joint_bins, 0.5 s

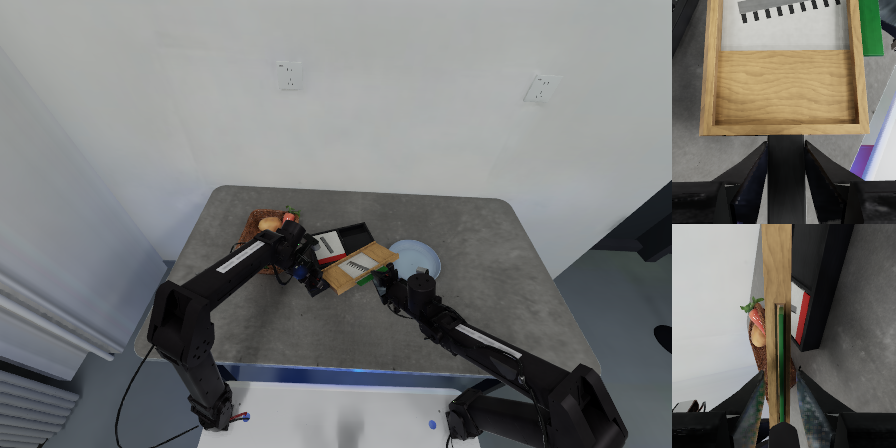R joints 31 70 33 15 -3 88, 324 -89 168, 75 53 -40, -33 -23 -92, 22. L joints -24 98 79 -51 34 19, 308 61 145, 1 -62 -79, -74 -53 41, 26. Camera -97 34 851, 67 -1 -74, 2 -100 3

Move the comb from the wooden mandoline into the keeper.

129 128 128 128 130 128 0 128 128 128 128 128 128 0
